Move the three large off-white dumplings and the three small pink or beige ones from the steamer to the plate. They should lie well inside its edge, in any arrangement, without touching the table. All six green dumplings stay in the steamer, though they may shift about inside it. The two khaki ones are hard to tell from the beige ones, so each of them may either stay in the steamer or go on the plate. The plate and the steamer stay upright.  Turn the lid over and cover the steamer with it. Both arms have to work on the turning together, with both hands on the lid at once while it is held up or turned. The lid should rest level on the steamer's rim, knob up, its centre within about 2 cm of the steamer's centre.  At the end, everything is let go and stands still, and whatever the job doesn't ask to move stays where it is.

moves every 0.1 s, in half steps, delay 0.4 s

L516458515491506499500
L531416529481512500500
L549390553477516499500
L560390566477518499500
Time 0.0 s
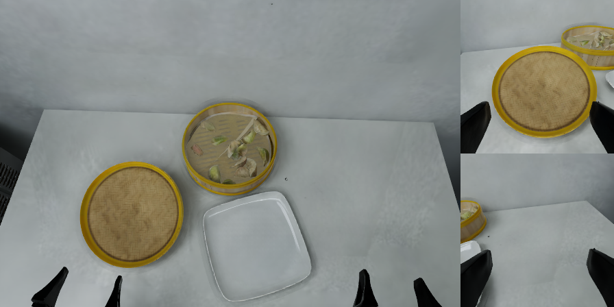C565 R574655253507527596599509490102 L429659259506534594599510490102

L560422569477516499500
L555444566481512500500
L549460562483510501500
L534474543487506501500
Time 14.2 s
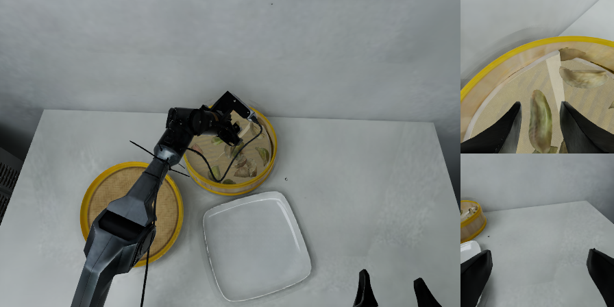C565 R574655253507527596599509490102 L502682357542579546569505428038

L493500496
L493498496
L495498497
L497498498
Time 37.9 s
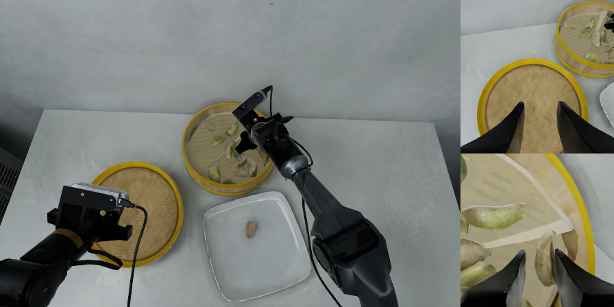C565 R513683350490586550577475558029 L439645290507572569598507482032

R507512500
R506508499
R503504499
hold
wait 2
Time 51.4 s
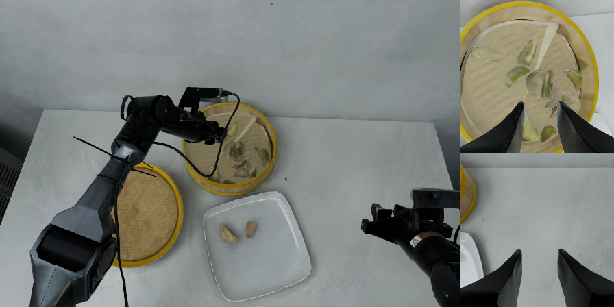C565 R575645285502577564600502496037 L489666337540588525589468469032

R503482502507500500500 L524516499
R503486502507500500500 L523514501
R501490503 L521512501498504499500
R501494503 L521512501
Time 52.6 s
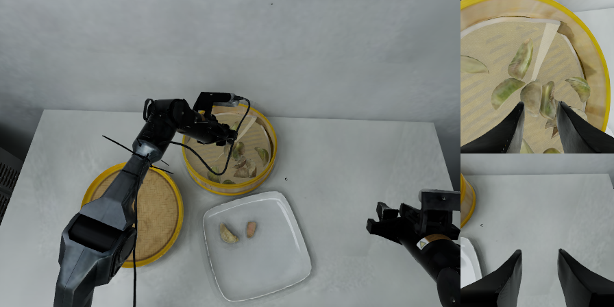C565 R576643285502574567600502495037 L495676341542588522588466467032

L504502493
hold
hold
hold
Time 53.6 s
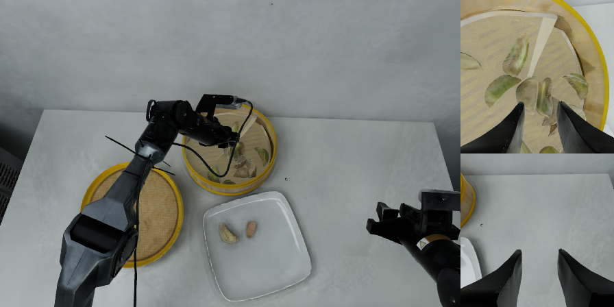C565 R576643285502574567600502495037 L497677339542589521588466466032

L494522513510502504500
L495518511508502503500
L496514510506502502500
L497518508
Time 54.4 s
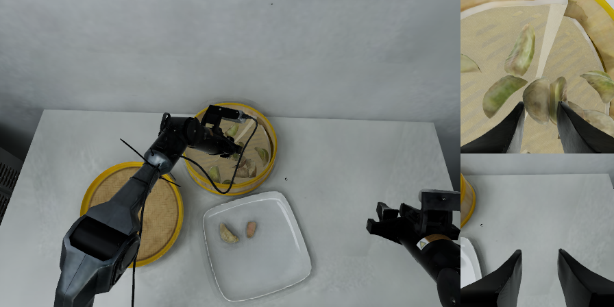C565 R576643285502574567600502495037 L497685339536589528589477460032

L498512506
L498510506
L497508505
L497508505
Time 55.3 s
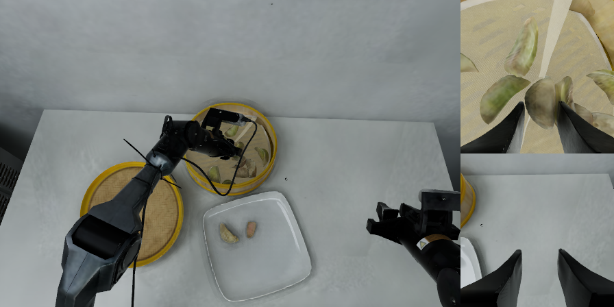C565 R576643285502574567600502495037 L497688339536589528589477460032

L498506503
L497506501
L497506501
L497506501
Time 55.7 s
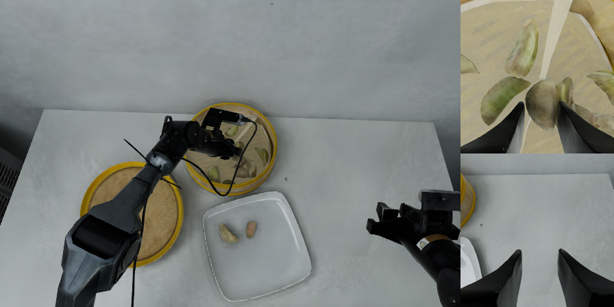C565 R576643285502574567600502495037 L497689340536588529588477459032

L497504501
L497504501
L497504501
L497504501
L500504500
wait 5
L498502499500500500495
L498502499500500500495
L498502499500500500492
L499502497499500502492
L499500497499500502492
L499500497499500502495
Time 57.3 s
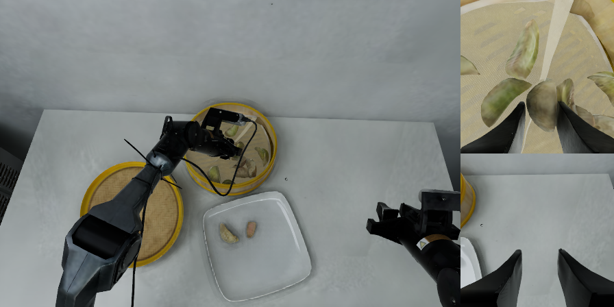C565 R576643285502574567600502495037 L497689340536588530589477460029

L499500497500500500495
L500474496500500500506
L499448494
L496422491505500508500
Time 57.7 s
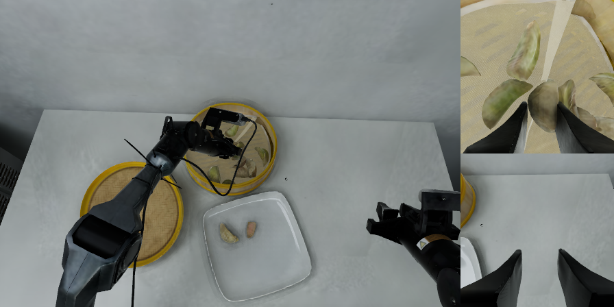C565 R576643285502574567600502495037 L497689340536588530589477460026

L495394490511500512500
L501378477519500515500
L506372464523500512500
L508396446521500511500
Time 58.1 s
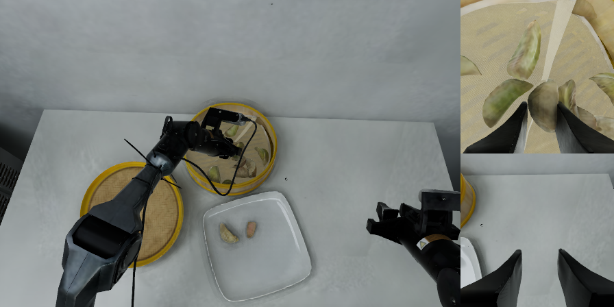C565 R576643285502574567600502495037 L496689340535589529589478460026

L508424443520498510500
L507440452519498507500
L507448474515498502500
L507450481514500500500
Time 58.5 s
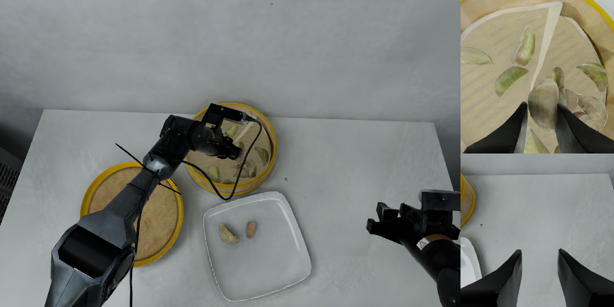C565 R576643285502574567600502495037 L494675333524591534591491459026

L506452483514500500500
L508452479514500500500
L509452482513500499500
L510452485514498497500
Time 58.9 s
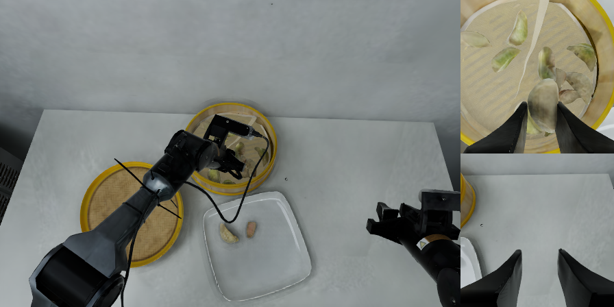C565 R576643285502574567600502495037 L494673326518591537591499459026

L510454488512498496500
L510454488512500496500
L510454488512500496500
L510456492512500496500
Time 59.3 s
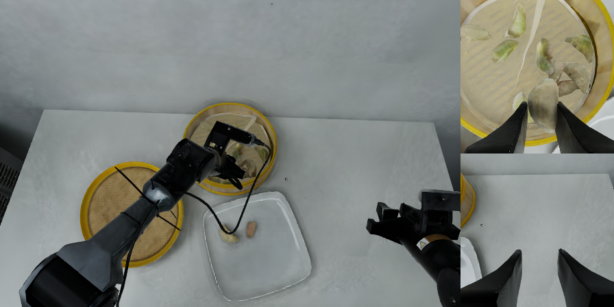C565 R576643285502574567600502495037 L493672322515591540591503459026

L510456499510500495500
L510458504510500492500
L511458505510500492500
L511458505510500492500
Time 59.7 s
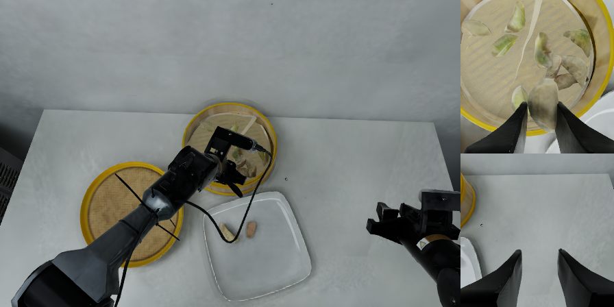C565 R576643285502574567600502495037 L493672319513590541591505459026

L510456504509500494500
L510464504508500495500
L507476504505500496500
L505486503
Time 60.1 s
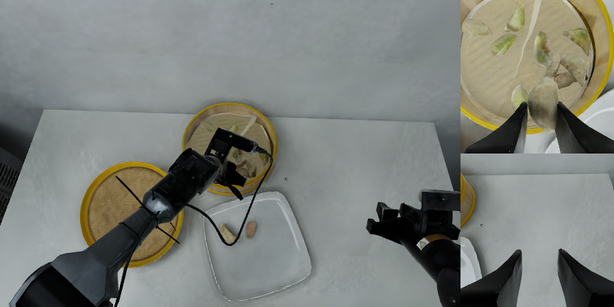C565 R576643285502574567600502495037 L493671319513590543591506459026

L502492504
L502496501
hold
hold
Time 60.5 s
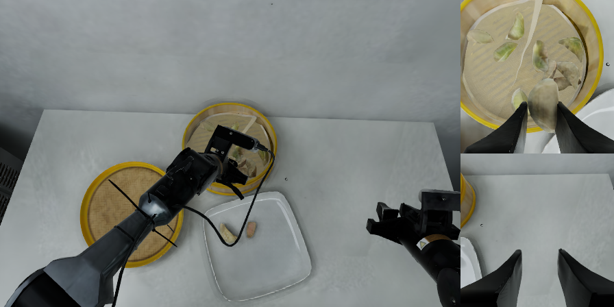C565 R576643285502574567600502495037 L494667319515588545591505459026

hold
hold
L510502473497502501500
L523502446497504501500
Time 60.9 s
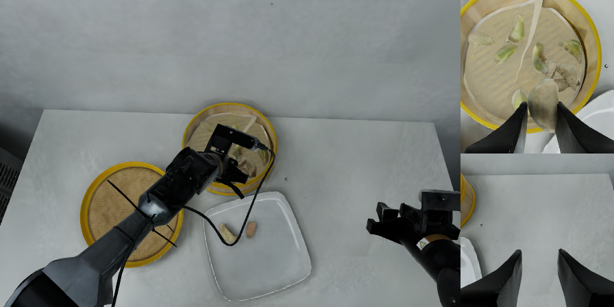C565 R576643285502574567600502495037 L494666320515588545591505459026

L530506422496506502500
L522510438496504502500
L520512439495504504500
L520510435495504504500
L524510421495506504500
L517510440497506505500
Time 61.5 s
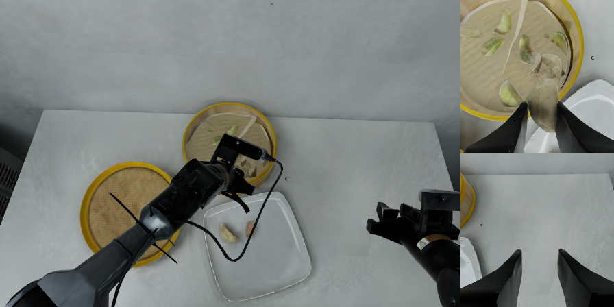C565 R576643285502574567600502495037 L499665312517588544590504457026

L515514439497504505500
L517516432494504506500
L523516420494506506500
L515514439495504504500
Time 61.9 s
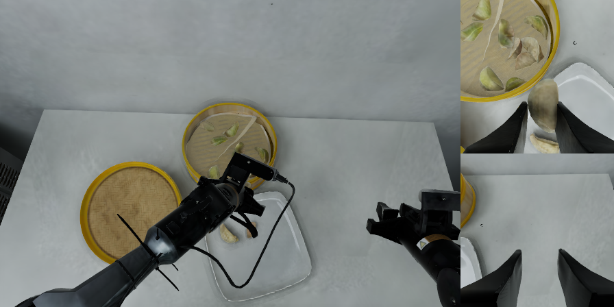C565 R576643285502574567600502495037 L503665301518589542589504454026

L511522438496504507500
L511528434495504508500
L519532422495506508500
L511526441496504507500
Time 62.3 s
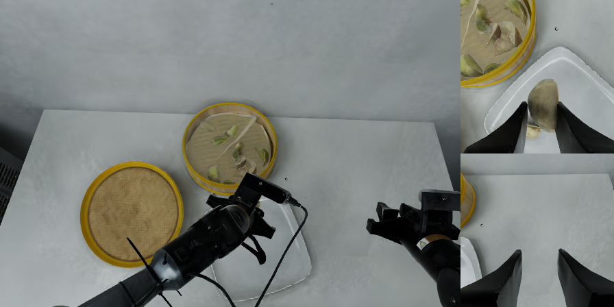C565 R576643285502574567600502495037 L508666290519589541587503451026

L507538448496504507500
L507552448496504507500
L514566440496506507500
L510554459497504505500
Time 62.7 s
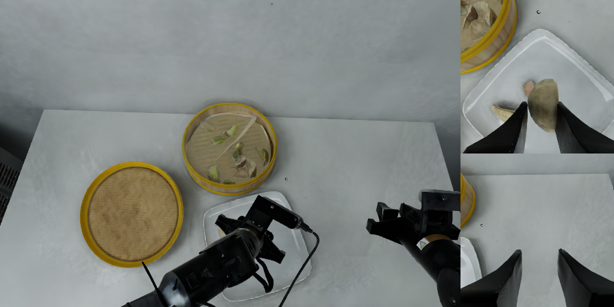C565 R576643285502574567600502495037 L513669280519590538586504448026

L501562477497502505500
L495566490497502505500
L494570494498502506500
L494564494498502506500
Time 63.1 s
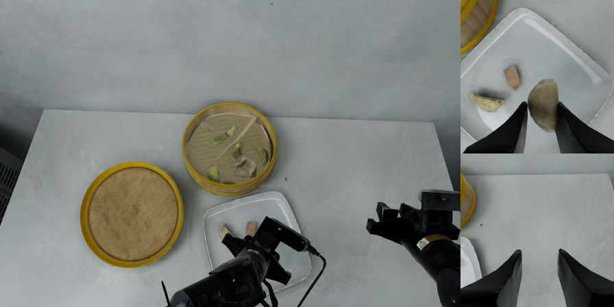C565 R576643285502574567600502495037 L516674271519591536584504446026

L493556493498502506500
L493548493498502506500
L492540495498502506500
L490536496498502506500
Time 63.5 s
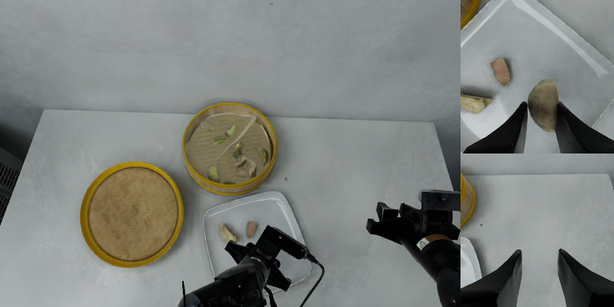C565 R576643285502574567600502495037 L516682269519592535584503446026

L489534495
L489536495
L489536495
L489536495
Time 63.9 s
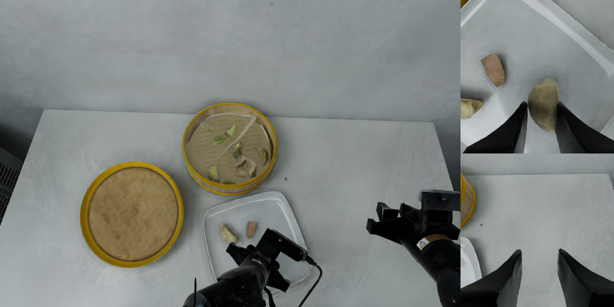C565 R576643285502574567600502495037 L517687269519592535584503445026

L489530495
L489524495
L489520495
L489518495
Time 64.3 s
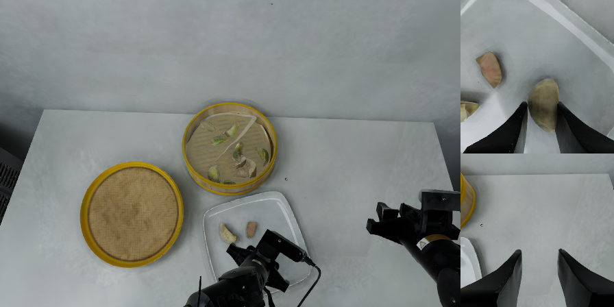C565 R576643285502574567600502495037 L517690269519592535583503445026

L487518494498500506500
L487518494
L489516495
L494510498
L497504501
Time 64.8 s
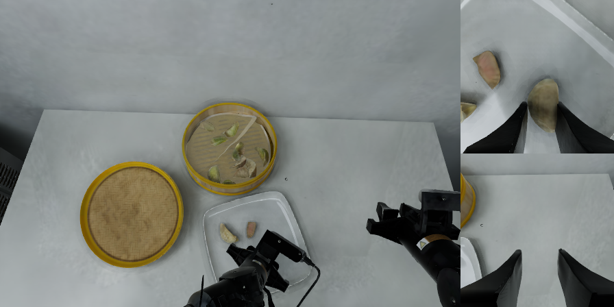C565 R576643285502574567600502495037 L517691269519592535583504445026

hold
hold
R500500500500500500495 L499470502500500500514
R500500500500500500495 L500440504502500501514
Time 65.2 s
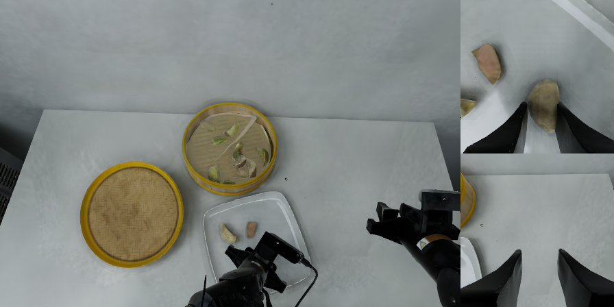C565 R576643285502574567600502495037 L516693268517592535583505445026

R500500500500500500492 L500414507502500501508
R500500500500500500492 L506428506
R500500500500500500493 L491432514500496496500
L474432522500494496500
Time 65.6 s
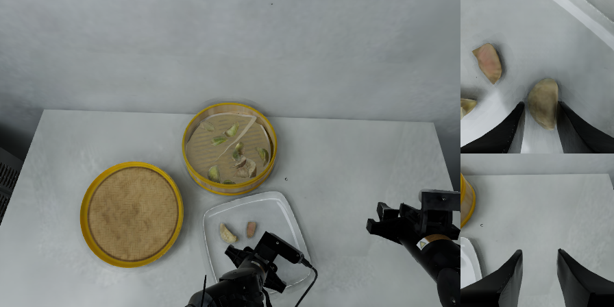C565 R576643285502574567600502495033 L515691268517592535583506444039

L464420531500492496500
R483496523493494503500 L451424540502492494500
R464492546488488504500 L443432545503490492500
R450490563484484506500 L438440546501490491500
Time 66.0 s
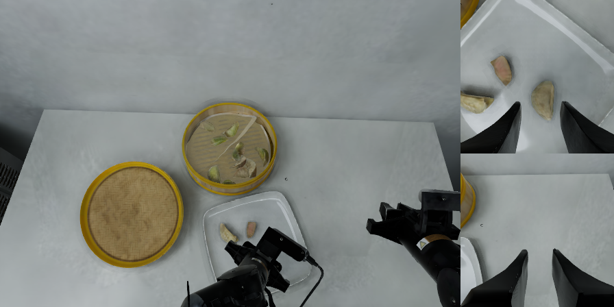C565 R576643285502574567600502495025 L515681269517592536583507444039

R459496545487488506500 L453462529500492496500
R456502543485486505500 L448468526500492496500
R448506548482484505500 L440466528502492494500
R437506557481480507500 L428460535503490495500
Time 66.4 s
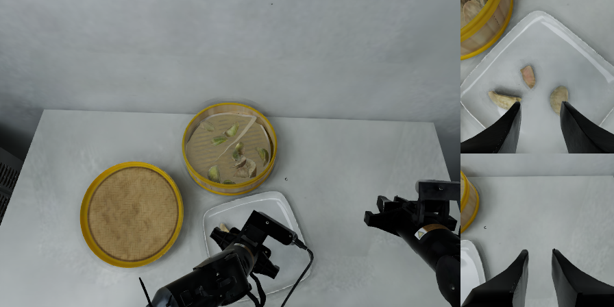C565 R574641289500576565600503497024 L508670276519590538585505448039

R454506539485484505500 L450468527503492495500
R449510536485484505500 L449470524504492493500
R442512539485482505500 L437470524504490493500
R429514548482480505500 L427464529507490493500
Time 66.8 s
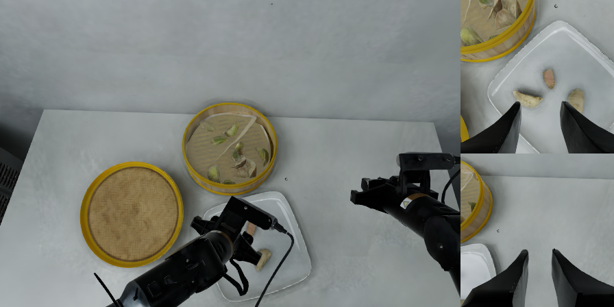C565 R567640298492580559600506505024 L499665281519590540587503451039

R446512532485484505500 L447470523507492493500
R444518528485484505500 L447472521507492493500
R436520530485480505500 L438472520510490492500
R426524538482478505500 L424468523510488492500
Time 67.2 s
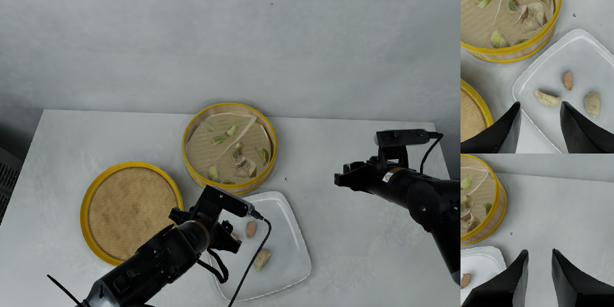C565 R559641306485584553599510512024 L489660285518588543590503456039

R442520525485482505500 L446474518509492494500
R440522519485482505500 L445474515510492495500
R433526519485480505500 L436474511510490495500
R422530526484478506500 L420470513513488494500
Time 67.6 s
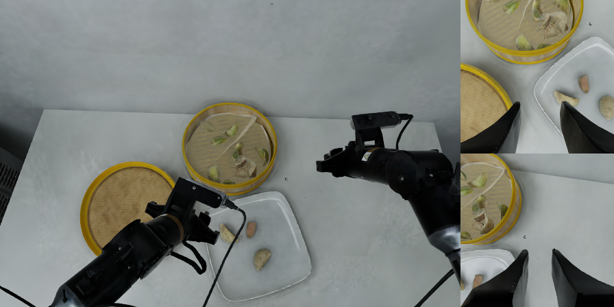C565 R550643313478586545597514520024 L478657289518586548592503460039

R438524515488482504500 L443476511510490495500
R439528511486482503500 L444476507512490496500
R433532512486480503500 L434474503515488495500
R424538516485478505500 L419472501517486496500
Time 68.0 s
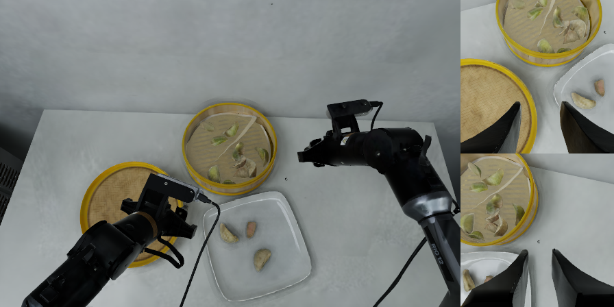C565 R540647319471589536594519529024 L465653291516583553594504466039

R440532505488482504500 L442476501512490496500
R441538503488484504500 L444478498514488497500
R437544505489484502500 L435478494515486498500
R434548508489484502500 L424476492517484499500
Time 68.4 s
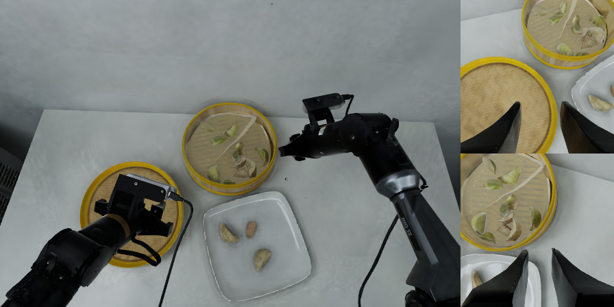C565 R532651322467590529591522535024 L456650292513580558596505471039

R447540502489486502500 L441478496514488500500
R456538498490490501500 L471484498508494498500
R463534498493492500500 L490488501507498497500
R468532498494494501500 L496490502
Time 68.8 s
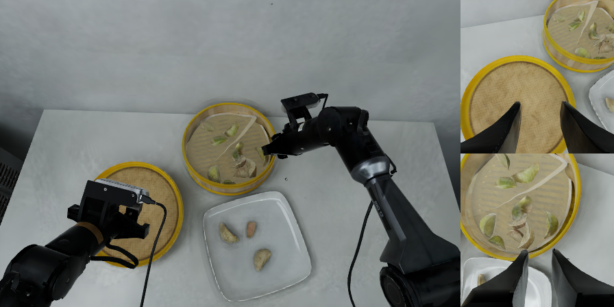C565 R523657325463590522587526541024 L445648291509576564597507478039

R471530498494494501500 L499492502
R472524499497494501500 L499492502
R476518501 L499492502
R477514502497496501500 L499492502
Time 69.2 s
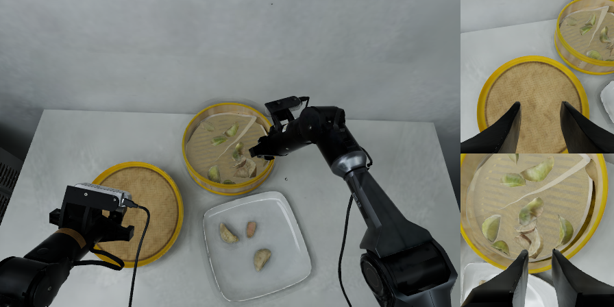C565 R517663326461591517585528544024 L439646290506574567598509481039

R477514502 L499494502
R478516500
R480516494
R483512496
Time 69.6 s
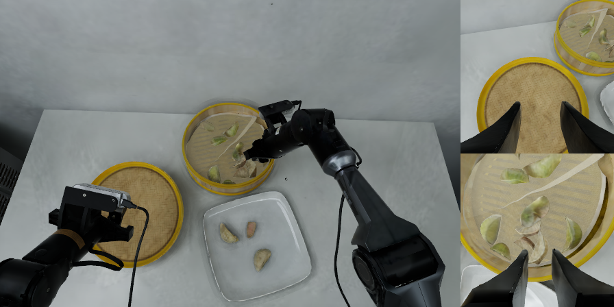C565 R514667326461591514585529545024 L439646290507573568598508482039

R488506497
R489502498
R489500498
R489502498
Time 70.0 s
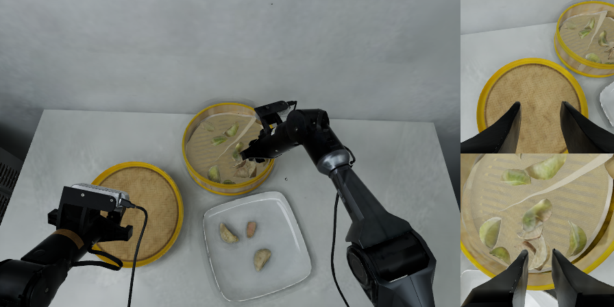C565 R512670327461591513584529546024 L439645290507572569598507482039

R490502496
R492502495
R495502497
hold
hold
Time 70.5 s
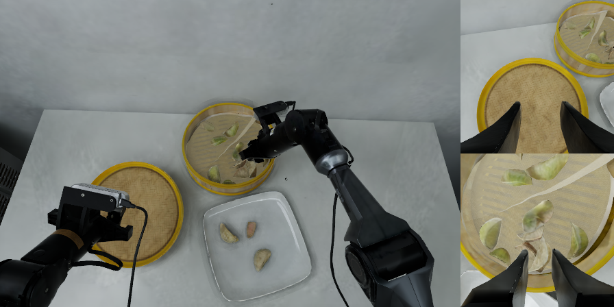C565 R512670327461591514584529546024 L439645290507572569598508482039

hold
hold
hold
R497514501494498498500
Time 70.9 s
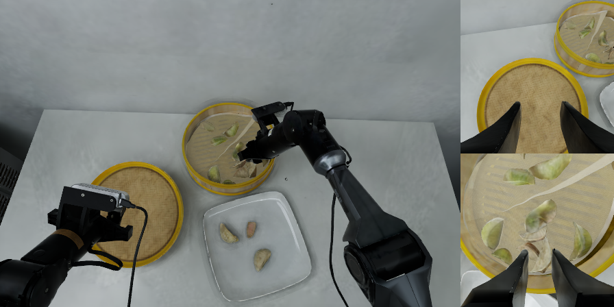C565 R511670327461591513584530546024 L439645290507572569598508482039

R494530501489498495500
R498542499487498494500
R503544492489498495500
R507538493492498495500
R508530495494498494500
R506524494496498495500
R505520496
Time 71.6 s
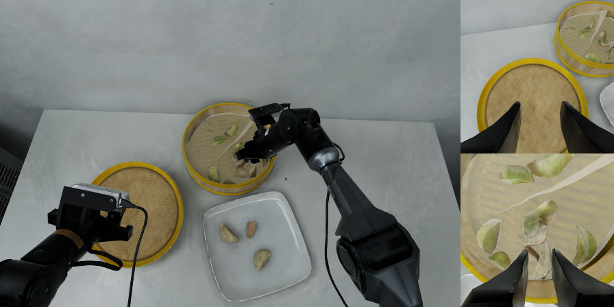C565 R510675327462592508584531544024 L439645290507572569598508482039

R507518497
R507522497498498496500
R506526499
R506524499498498496500
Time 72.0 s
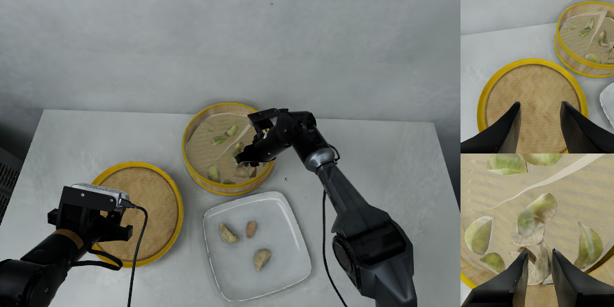C565 R510679327463593506584531543024 L439645290507572569598508482039

R504516500
R504510500
R504506500
R504504500
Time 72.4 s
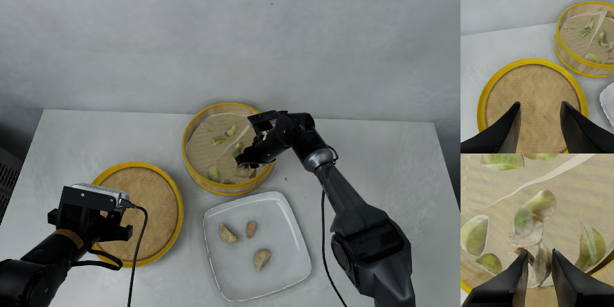C565 R510682326463593504585532543024 L439645290507572569598508482039

R504504500
R504504500
R504504500
R503504499
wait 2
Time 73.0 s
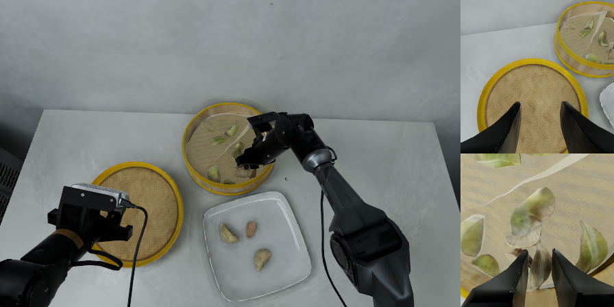C565 R510682326464593504585531543024 L439645290507572569598508482039

hold
hold
hold
hold
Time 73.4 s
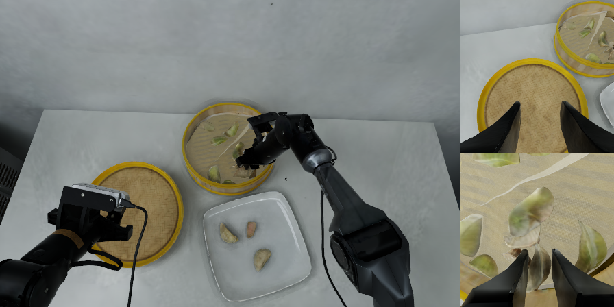C565 R511683326464593504585531543024 L439645290507572569598508482039

R500498500500500500495
R500498500500500500495
R500498500500500500492
R500498500500500500492
R500498500500500500492
R500498500500500500495
R500498500500500500495
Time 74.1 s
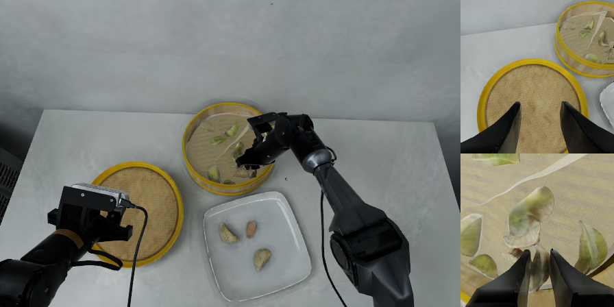C565 R511683326464593504585531543019 L439645290507572569598508482039

R500498500500500500506
hold
hold
hold
